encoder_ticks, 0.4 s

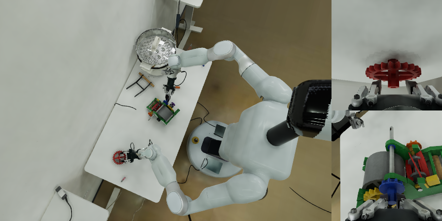R joints 13 54 -86 49 79 -13 -67, 518 -130 87, -12 79 -60, 78 -30 -55, 16. L joints 8 -52 62 -67 81 19 54, 685 376 46, 75 45 -49, -51 86 1, 44. Camera 390 213 1336, 9 -21 -97, -93 -37 0
2195,2659,1070,2602,2942,1898,1281,16,2138,1456,2757,1285,2975,2265,2661,44

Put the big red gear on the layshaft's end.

2195,2659,1070,2602,2942,1898,1281,0,2139,1444,2754,1319,2969,2261,2638,44
